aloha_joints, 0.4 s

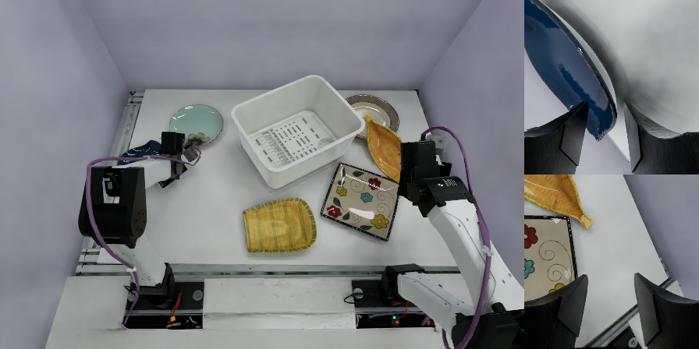R joints 4 57 51 -48 39 12, 233 -387 175, 50 -60 -62, -46 -80 39, 51. L joints -2 102 53 -11 -28 51, 374 398 25, 45 45 -77, -56 -53 -64, 40. Camera -115 46 863, 50 -1 -87, -1 -100 0
[-0.039, 1.779, 0.918, -0.189, -0.493, 0.896, 0.43, 0.078, 0.994, 0.883, -0.840, 0.687, 0.213, 0.54]

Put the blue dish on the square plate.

[-0.039, 1.776, 0.908, -0.201, -0.483, 0.891, 0.00, 0.078, 0.994, 0.883, -0.840, 0.687, 0.213, 0.54]
